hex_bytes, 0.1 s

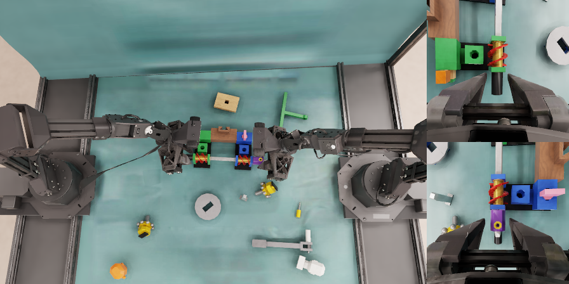R 126 979 230, -50 86 -7, 5 11 99, 37. L -86 982 243, 48 86 -17, -4 -17 -98, 32. Camera 1039, -1 96 28, 100 1 0

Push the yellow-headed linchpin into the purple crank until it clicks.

8247CF77C8008008007708088017CB800800800875
